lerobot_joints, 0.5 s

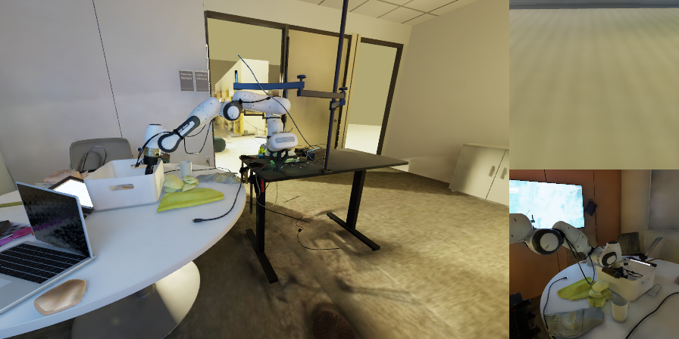R joints 6 80 -5 -47 7 142 -4, 831 54 50, 25 2 -97, -7 100 0, 45. Camera 519 1218 445, -28 -91 -30, -96 29 0
{"j1.pos": 6.2, "j2.pos": 79.9, "j3.pos": -5.1, "j4.pos": -47.4, "j5.pos": 7.3, "j6.pos": 142.2, "j7.pos": -3.5, "grip.pos": 51}

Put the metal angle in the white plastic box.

{"j1.pos": 5.7, "j2.pos": 82.8, "j3.pos": -4.6, "j4.pos": -43.0, "j5.pos": 7.8, "j6.pos": 141.2, "j7.pos": -3.1, "grip.pos": 6}
